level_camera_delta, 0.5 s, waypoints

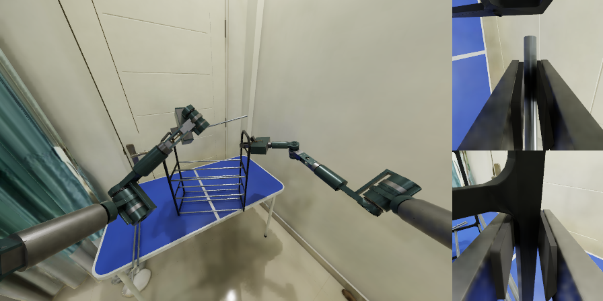R 100 340 706, -89 20 42, 43 0 90, 15. L -242 243 650, -40 56 73, -27 -83 49, 7. Base. Camera 730, 0 47 88, 100 0 0

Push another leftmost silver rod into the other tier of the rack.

R501500500500500500496 L500537512503493525493 B500500500
